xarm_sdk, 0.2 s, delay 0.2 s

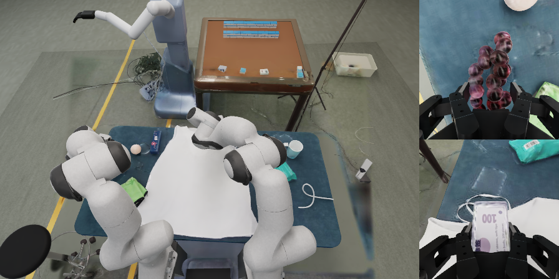R 620 -83 101, 8 -57 -82, -99 -14 -1, 45. L 448 576 90, 1 -2 -100, -27 -96 2, 58. Camera -118 -31 1212, 55 4 -83, 3 -100 -2
right.set_servo_cartesian([620.3, -82.6, 101.3, -179.4, -35.1, -82.5])
right.set_gripper_position(446)
left.set_servo_cartesian([447.5, 576.0, 89.8, 179.0, -1.0, -15.8])
left.set_gripper_position(581)

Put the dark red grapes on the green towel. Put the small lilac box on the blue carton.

right.set_servo_cartesian([621.6, -10.1, 104.8, -180.5, -35.1, -66.4])
right.set_gripper_position(46)
left.set_servo_cartesian([402.3, 542.5, 99.5, 179.9, 0.0, -15.3])
left.set_gripper_position(180)
